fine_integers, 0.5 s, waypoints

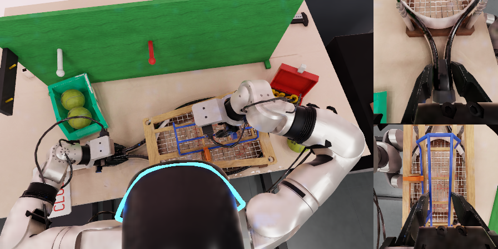R 227 -97 135, -3 33 -95, 100 10 0, 43. L 207 165 25, 7 -75 -66, -100 -9 0, 31. Camera 59 -4 692, 31 -4 -95, -11 -99 0
22681,-9682,13457,-19346,-21305,-3264,4274,20671,16496,2457,18009,-16525,8180,3147

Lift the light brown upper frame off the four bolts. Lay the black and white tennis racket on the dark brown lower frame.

22848,-9817,11840,-19527,-21332,-3296,91,20663,16497,2455,18087,-16483,8060,0
